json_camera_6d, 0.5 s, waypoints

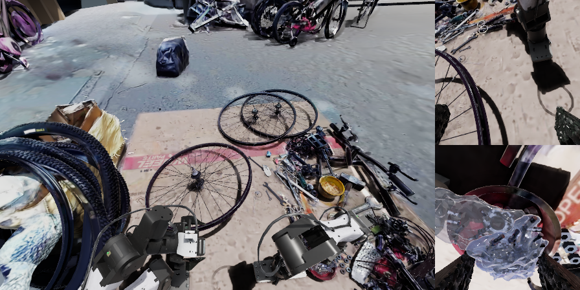R 417 436 706, 1 80 60, 86 -31 40, 58. L -51 304 569, 78 27 57, 0 90 -44, 93. Camera 894, -2 -69 -72
{"right": {"position": [0.417, 0.436, 0.706], "rotation": [-0.505, -0.514, 0.693, 0.863, -0.315, 0.396], "gripper": 0.058}, "left": {"position": [-0.051, 0.304, 0.569], "rotation": [0.631, -0.338, -0.698, 0.001, 0.900, -0.435], "gripper": 0.093}}

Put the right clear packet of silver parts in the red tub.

{"right": {"position": [0.408, 0.451, 0.715], "rotation": [-0.530, -0.521, 0.669, 0.847, -0.286, 0.448], "gripper": 0.052}, "left": {"position": [-0.051, 0.304, 0.569], "rotation": [0.631, -0.338, -0.698, 0.001, 0.901, -0.434], "gripper": 0.094}}
